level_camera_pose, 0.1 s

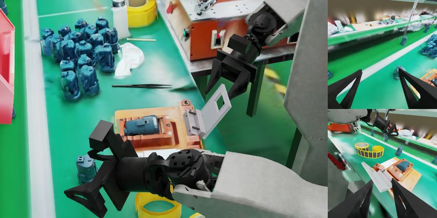R 122 649 753, -55 33 -77, -83 -12 54, 44. L -144 613 494, -88 37 31, 34 0 94, 89. Camera 755, 0 68 73, 100 0 0
R530662438445533423417488554044 L464653373412537531534500594089

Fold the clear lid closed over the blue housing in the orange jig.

R523658437448531421417504556038 L464654374
